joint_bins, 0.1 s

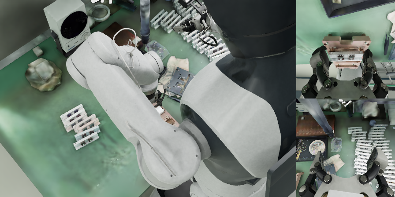R joints -88 -75 91 -126 -75 0 64, 460 -247 196, 81 11 -58, 14 -99 1, 120. L joints -21 -90 53 -94 -91 36 -15, 297 58 54, -12 3 -99, -1 -100 -3, 91. Camera -182 448 1266, 38 -31 -87, -63 -78 0

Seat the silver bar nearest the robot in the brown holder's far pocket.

128 128 128 128 128 128 128 255 128 128 128 128 127 128 129 154
